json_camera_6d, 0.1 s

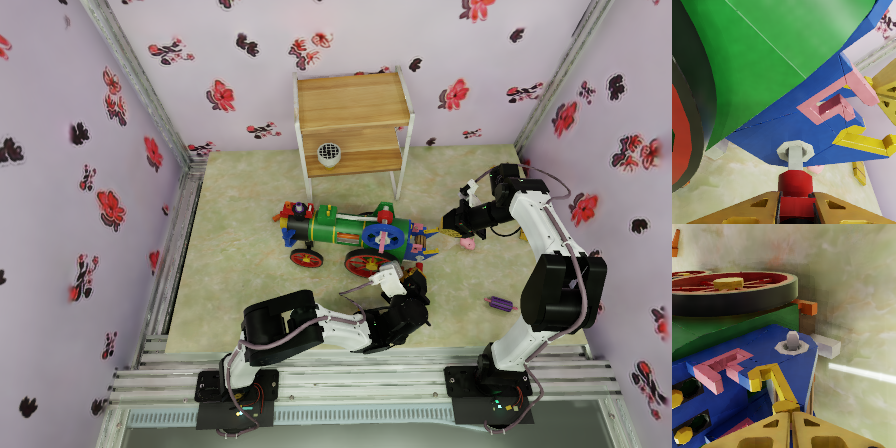R 276 13 923, -66 28 70, 73 46 51, 0. L 195 121 904, 37 -67 64, 66 -29 -69, 13. Camera 961, -2 -53 -85
{"right": {"position": [0.276, 0.013, 0.923], "rotation": [0.180, -0.846, 0.503, 0.733, 0.456, 0.505], "gripper": 0.000}, "left": {"position": [0.195, 0.121, 0.904], "rotation": [-0.647, -0.685, -0.335, 0.665, -0.293, -0.687], "gripper": 0.013}}

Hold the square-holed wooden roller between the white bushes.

{"right": {"position": [0.277, 0.011, 0.923], "rotation": [0.183, -0.848, 0.497, 0.731, 0.456, 0.508], "gripper": 0.000}, "left": {"position": [0.197, 0.109, 0.915], "rotation": [-0.731, -0.637, -0.243, 0.555, -0.349, -0.755], "gripper": 0.000}}
